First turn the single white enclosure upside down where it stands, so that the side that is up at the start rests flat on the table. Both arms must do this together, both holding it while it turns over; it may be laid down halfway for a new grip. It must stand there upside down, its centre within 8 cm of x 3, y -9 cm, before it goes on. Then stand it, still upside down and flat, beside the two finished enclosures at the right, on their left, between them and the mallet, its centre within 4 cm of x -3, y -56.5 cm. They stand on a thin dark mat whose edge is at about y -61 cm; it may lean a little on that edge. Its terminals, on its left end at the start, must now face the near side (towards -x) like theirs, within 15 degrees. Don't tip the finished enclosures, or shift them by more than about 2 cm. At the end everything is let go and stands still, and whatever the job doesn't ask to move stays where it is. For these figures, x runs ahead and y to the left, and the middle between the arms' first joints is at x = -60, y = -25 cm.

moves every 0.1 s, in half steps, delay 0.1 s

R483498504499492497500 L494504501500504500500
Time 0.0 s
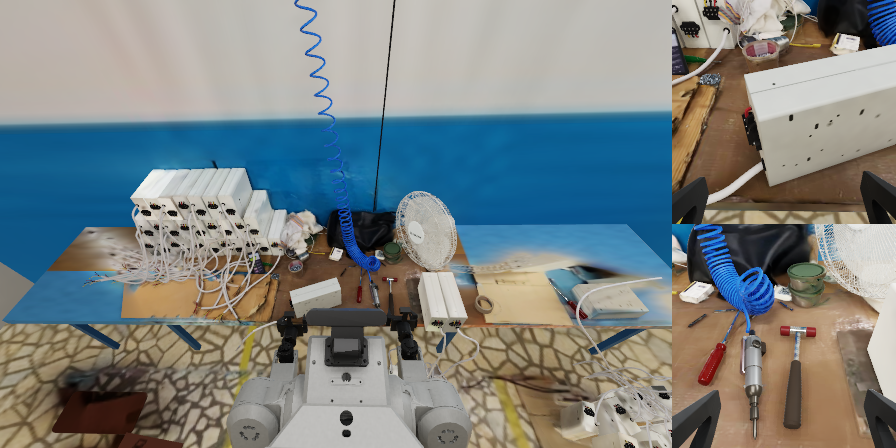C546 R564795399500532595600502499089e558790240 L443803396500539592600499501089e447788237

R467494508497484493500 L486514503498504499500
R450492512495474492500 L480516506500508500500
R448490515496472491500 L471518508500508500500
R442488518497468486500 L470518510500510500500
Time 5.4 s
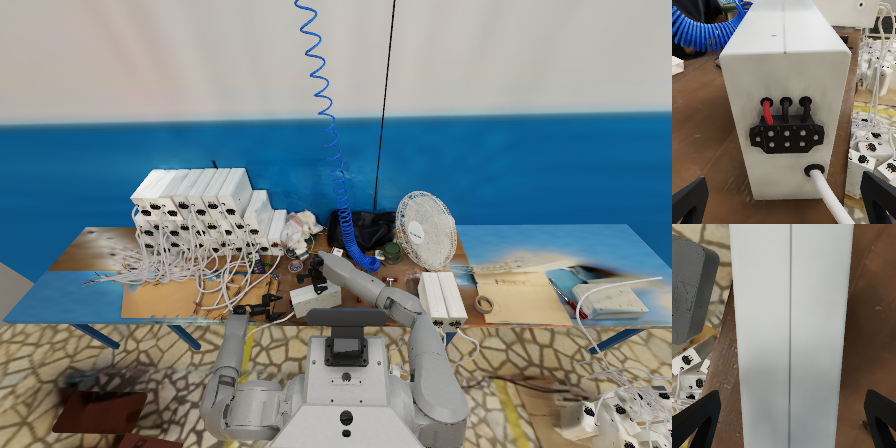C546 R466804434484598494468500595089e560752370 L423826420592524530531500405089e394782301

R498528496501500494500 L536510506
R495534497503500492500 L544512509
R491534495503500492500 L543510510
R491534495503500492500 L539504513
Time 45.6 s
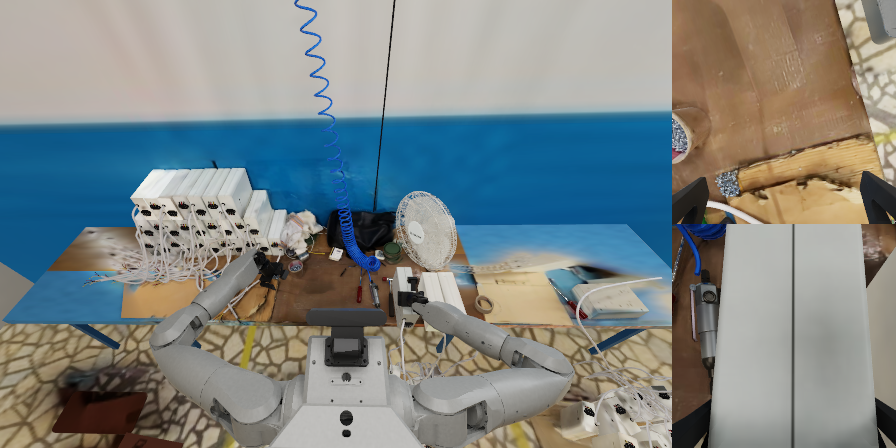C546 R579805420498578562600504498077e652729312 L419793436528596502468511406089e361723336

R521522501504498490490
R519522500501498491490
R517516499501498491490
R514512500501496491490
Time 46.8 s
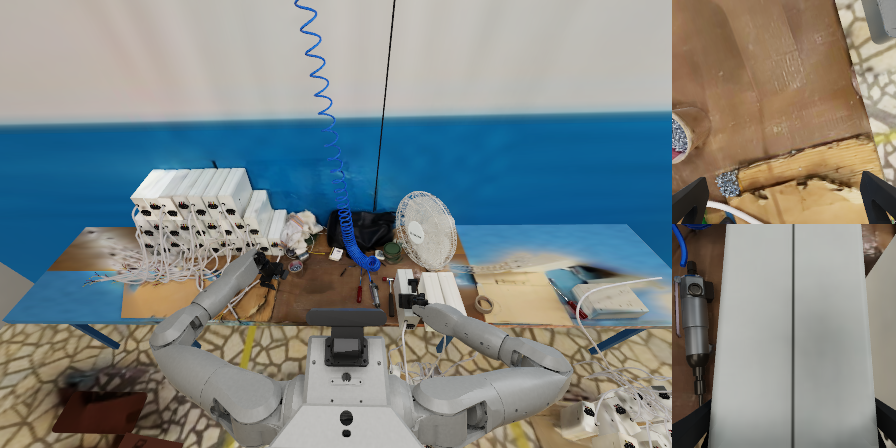C546 R582808421500578563600500499077e652729312 L419793436528596502468511406089e361723336

R499502497
R499504494
R499504494
hold
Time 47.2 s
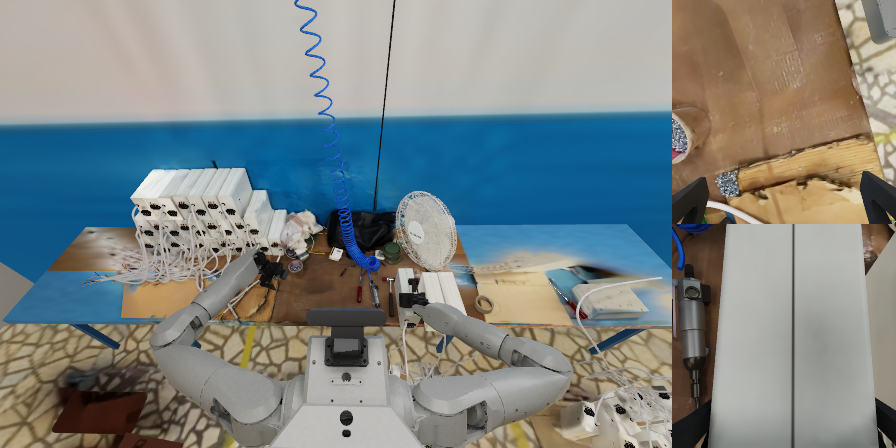C546 R582809420500578563600500499077e652728312 L419793436528596502468511406089e361723336

hold
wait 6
R500512500
R499524502
R499534502
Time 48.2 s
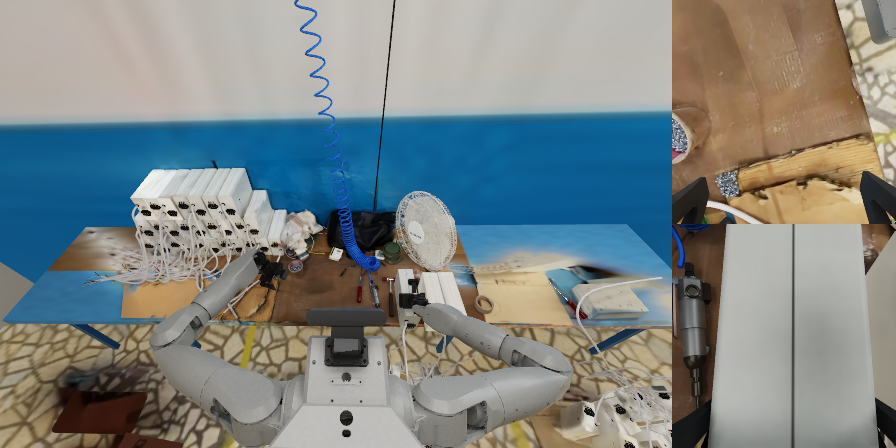C546 R582809420500578563600501499077e652729313 L419793436528596502468511406089e361723336

R501538498
R498536496
R494530499
R497526501
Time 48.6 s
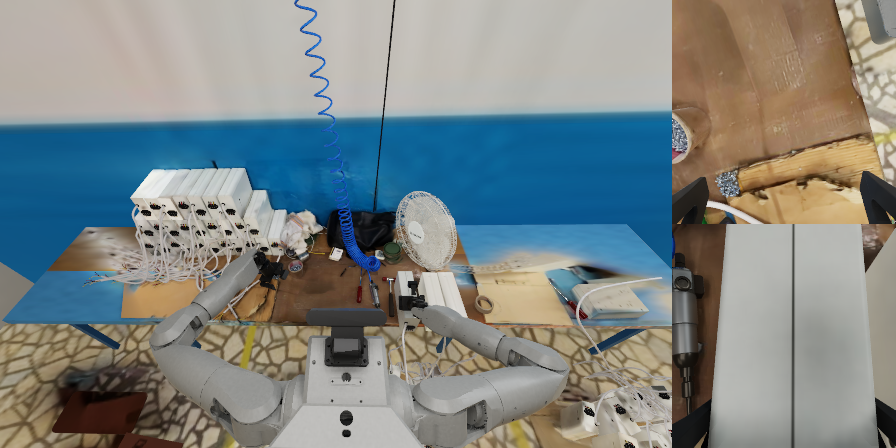C546 R582815420500578562600500499077e651731313 L419793436528596502468511406089e361723336

R498522503
R501514503
R500514500
R498518499
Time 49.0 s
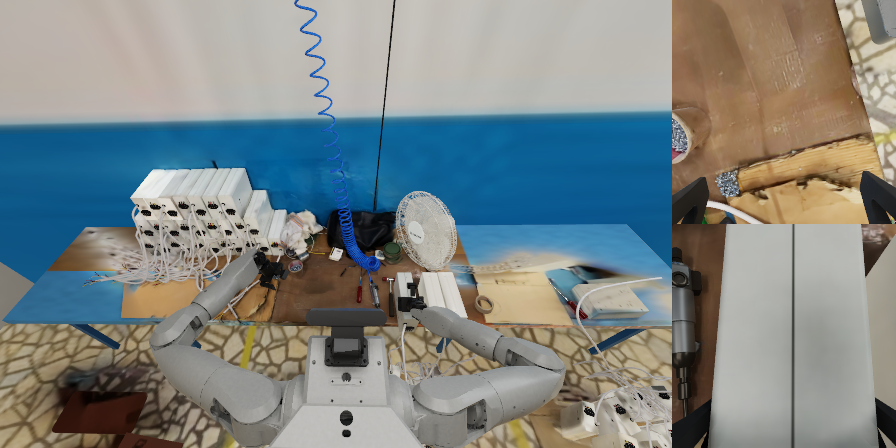C546 R582817421500578563600500499077e650732314 L419793436528596502468511406089e361723336

R500516500
R502522497
R501526494
R503524492
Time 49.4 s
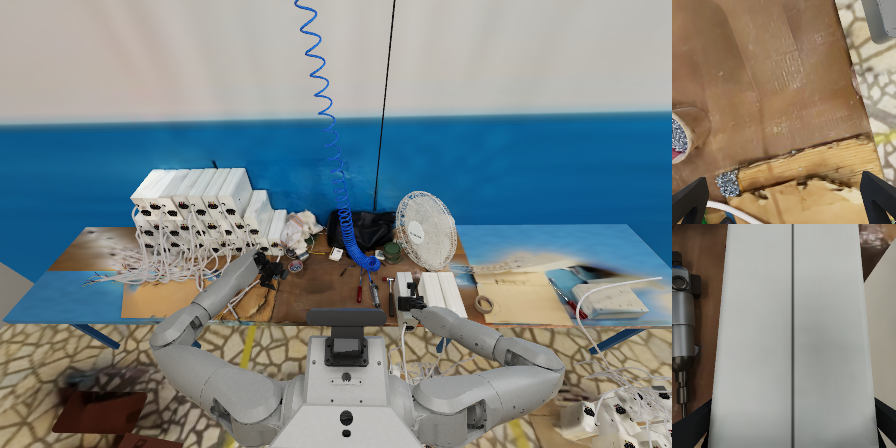C546 R582818422500577564600500499077e650732314 L419793436528596502468511406089e361723336

R502522489
R502522489
R502522489
R502522489
R500522488
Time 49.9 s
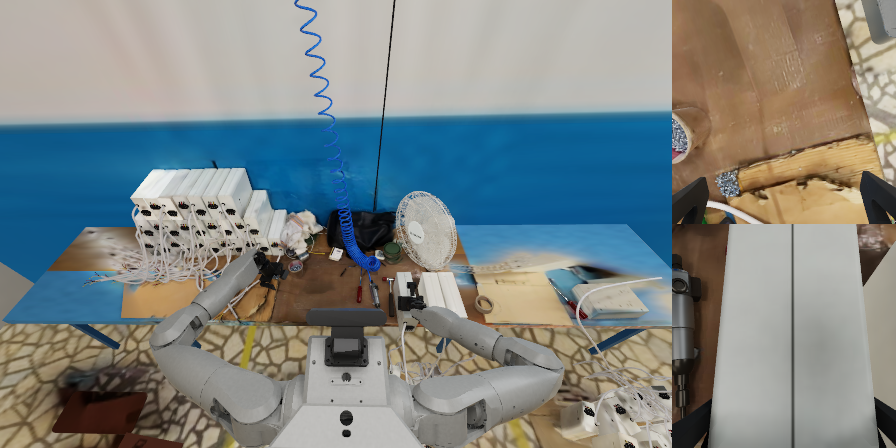C546 R582818422500576565600500499077e650733314 L419793436528596502468511406089e361723336

R498520487
R497518486
R497518486
R498516487
R497514489
R497512489
R497512489
R497510493
R497510493
R499508494
R499508494
R499506494
R499506494
R499506494
R499506494
R499506494
R499506494
R499506494
R499506494
R499506494498500499514
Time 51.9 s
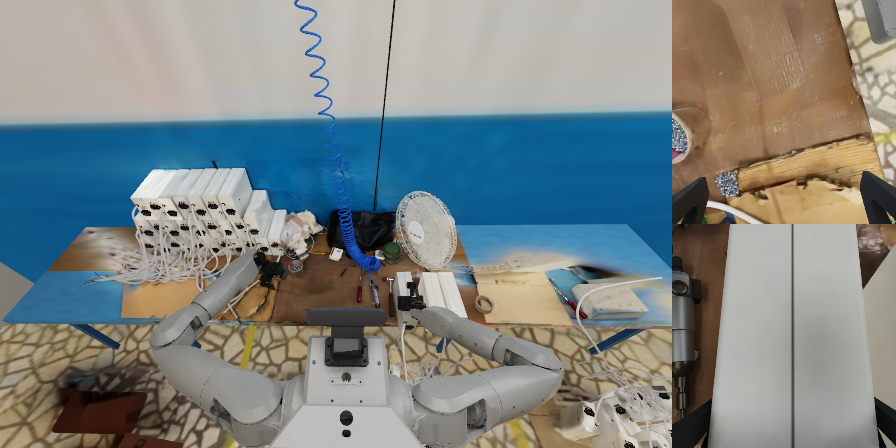C546 R582818422500576565600500499077e649733314 L419793436528596502468511406089e361723336

R499506494498500499513
R499506494498500499512
R504504493
R507504493
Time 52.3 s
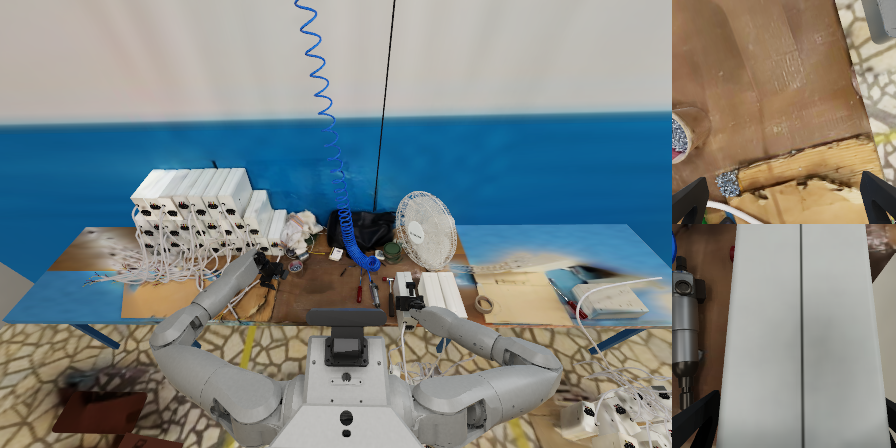C546 R581818423500576565600501499088e649733314 L419793436528596502468511406089e361723336

R506502494
R503504495
R504490493
R504478490
R504452486
R503430488
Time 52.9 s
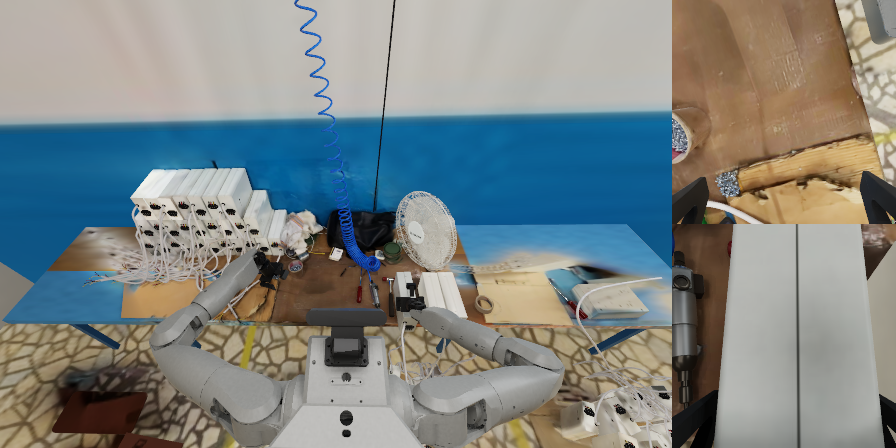C546 R581817419500578563600500499088e651731313 L419793436528596502468511406089e361723336

R502406485
R506388487
R504388482
R504398479
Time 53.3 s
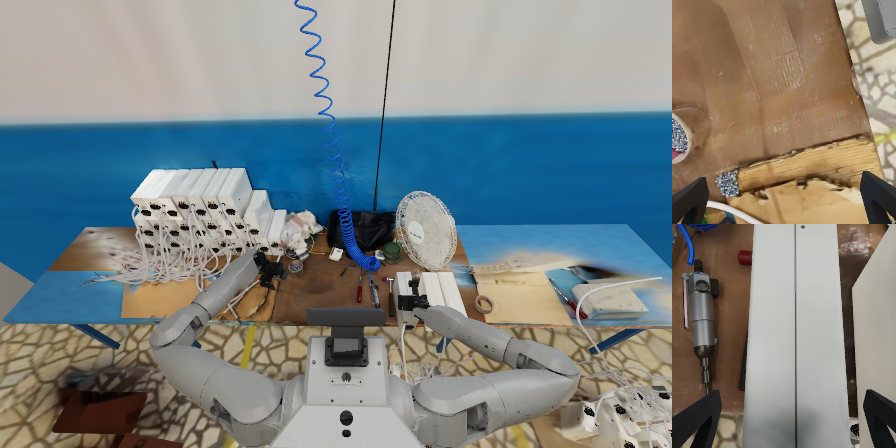C546 R581799414500577563600500499088e655724308 L419793436528596502468511406089e361723336

R504420482
R503436488
R503462495
R502480501
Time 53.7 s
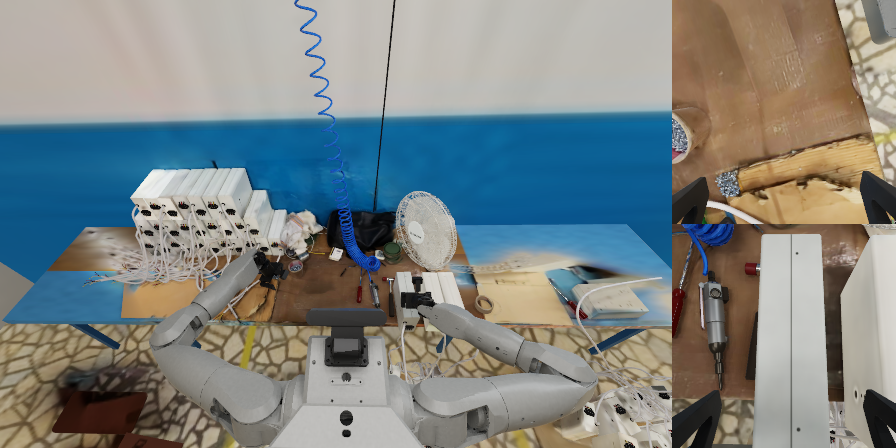C546 R582788411500577564600500499088e657718305 L419793436528596502468511406089e361723336

R500490504
R500492504
R500492504
R500492504
R498494503
R499496502
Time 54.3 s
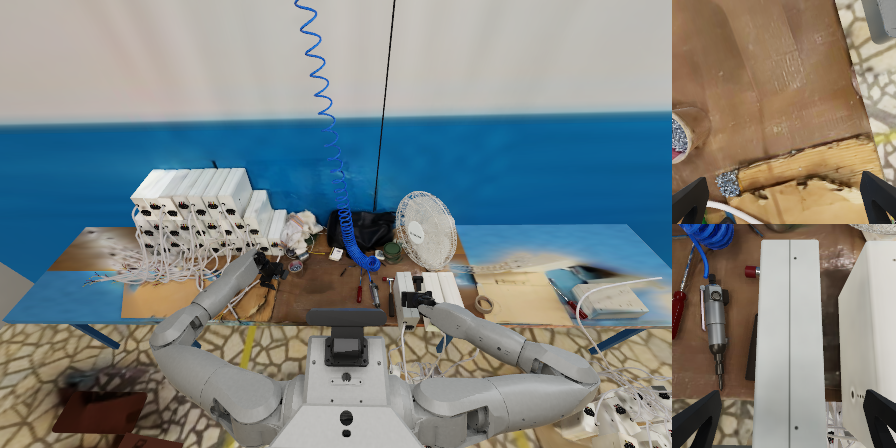C546 R582787411501577564600500499088e658717304 L419793436528596502468511406089e361723336

hold
hold
hold
hold
